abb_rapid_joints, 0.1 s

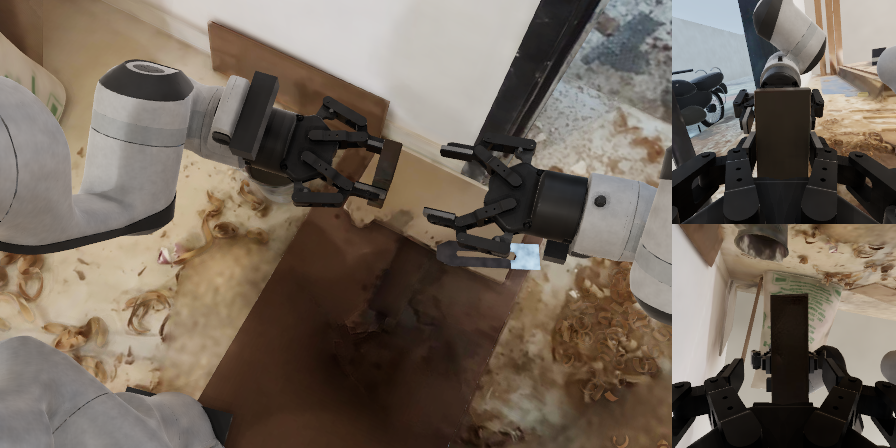R joints 32 -27 -43 -158 67 110 -7, 367 -71 320, 9 97 -21, -99 6 -15, 70. L joints -22 -11 27 -153 -80 93 106, 362 5 325, -5 -100 -5, -99 5 -15, 43. Camera 59 -19 946, 34 8 -94, 24 -97 0
T_ROB_R: MoveAbsJ [32.3,-26.6,-43.2,-157.7,66.9,109.7,-7.3], vmax, fine, tool0;
T_ROB_R: g_MoveTo 70.2;
T_ROB_L: MoveAbsJ [-22.5,-11.4,26.6,-153.3,-80.0,92.6,106.3], vmax, fine, tool0;
T_ROB_L: g_MoveTo 42.8;

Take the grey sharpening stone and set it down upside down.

T_ROB_R: MoveAbsJ [37.0,-23.5,-40.7,-158.1,74.6,112.9,-10.9], vmax, fine, tool0;
T_ROB_R: g_MoveTo 70.0;
T_ROB_L: MoveAbsJ [-22.8,-10.2,27.2,-152.1,-81.5,89.4,106.7], vmax, fine, tool0;
T_ROB_L: g_MoveTo 2.7;
